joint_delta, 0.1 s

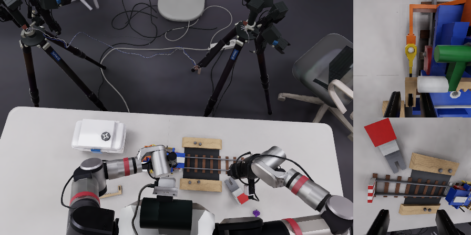R joints -28 -86 39 -119 98 -55 -65, 262 -278 194, 1 27 -96, -21 94 26, 60. L joints -57 29 -67 -92 43 79 -71, 268 50 76, 0 0 -100, 100 -4 0, 24. Camera 46 -34 1358, 37 2 -93, 5 -100 -1

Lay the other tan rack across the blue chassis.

R500500500500500500500501 L498503504492504509497499
